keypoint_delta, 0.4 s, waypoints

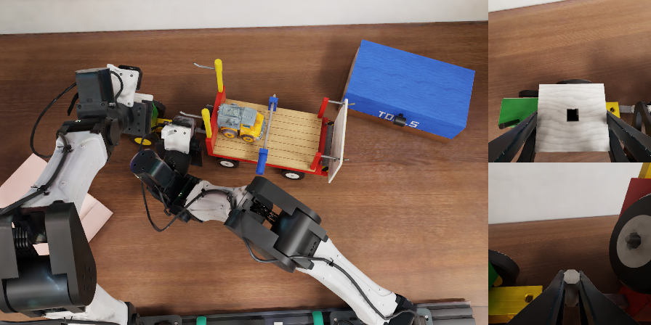R -122 835 419, 19 18 96, 98 -1 -19, 14. L -233 778 426, 9 77 63, 99 0 -14, 61. Camera 898, 0 93 36, 100 0 0

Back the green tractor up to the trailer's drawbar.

R500500500505500499495500501 L502500500490500505500500498
